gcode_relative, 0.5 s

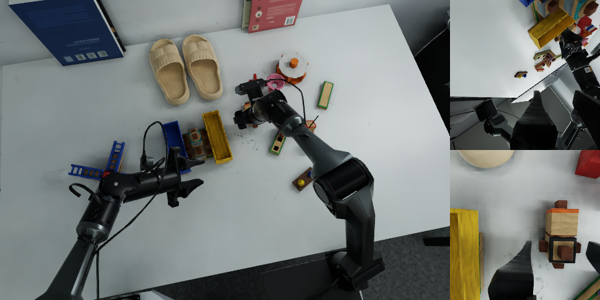R 474 -152 31, 26 3 -97, 10 -99 0, 73. L 300 42 180, 18 -78 -60, 80 -24 55, 47. Camera 118 13 930, 29 -6 -96, -19 -98 0

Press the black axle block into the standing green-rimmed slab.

T1 G91 G1 X0.7 Y-0.3 Z-4.9 A0.0 B-0.2 C0.4 S40.1
T2 G91 G1 X0.0 Y0.0 Z0.0 A0.0 B0.0 C0.0 S47.3
